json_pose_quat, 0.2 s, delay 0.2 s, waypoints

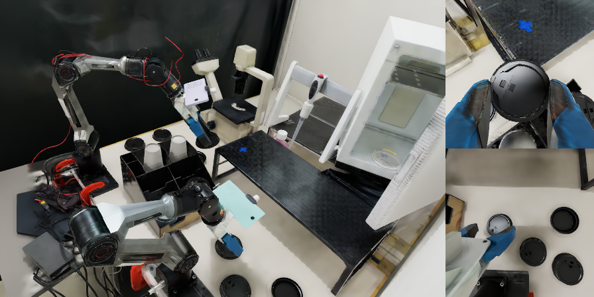R 183 -291 51, 52 -3 -85, -5 -100 0, 95. L 331 15 205, 51 -40 -76, -59 -80 2, 73. Camera -299 -654 847, 59 54 -60, 74 -67 12
{"right": {"position": [0.183, -0.291, 0.051], "rotation": [0.009, 0.962, -0.023, 0.271], "gripper": 0.095}, "left": {"position": [0.331, 0.015, 0.205], "rotation": [0.118, 0.894, -0.289, 0.322], "gripper": 0.073}}

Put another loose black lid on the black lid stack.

{"right": {"position": [0.191, -0.293, 0.056], "rotation": [0.011, 0.961, -0.025, 0.276], "gripper": 0.096}, "left": {"position": [0.247, -0.055, 0.194], "rotation": [0.140, 0.863, -0.397, 0.279], "gripper": 0.068}}
